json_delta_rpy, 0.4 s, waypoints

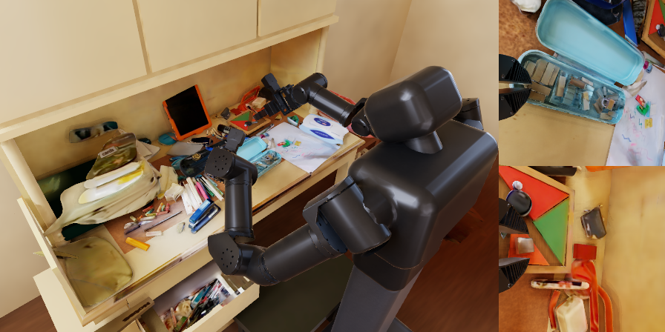R 768 -217 55, 71 10 -70, 14 -99 0, 27. L 523 85 51, 25 -59 -77, -92 -38 0, 4. Camera -212 686 930, 57 -49 -66, -65 -76 0

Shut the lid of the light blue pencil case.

{"right": {"position": {"x": -36.4, "y": 24.3, "z": 49.7}, "rotation": {"roll": 5.7, "pitch": 0.6, "yaw": 8.4}, "grip": 0.73}, "left": {"position": {"x": 0.1, "y": 1.0, "z": -0.3}, "rotation": {"roll": -0.4, "pitch": -0.1, "yaw": -0.2}, "grip": 0.04}}
